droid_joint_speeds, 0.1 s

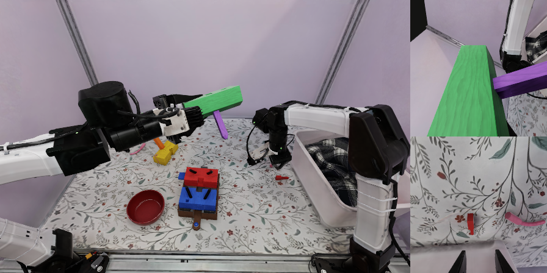R joints 29 115 91 -69 13 -66, 339 -256 85, 8 -23 -97, 99 10 6, 32. L joints -61 71 65 8 -4 61, 206 29 419, 53 -85 5, -38 -28 -88, 44. Camera -172 9 649, 77 2 -64, 2 -100 -1

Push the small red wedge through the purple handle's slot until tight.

[0.01, 0.01, 0.02, 0.00, -0.01, 0.00, 0.67, 0.00, 0.00, 0.00, 0.00, 0.00, 0.00, 1.00]
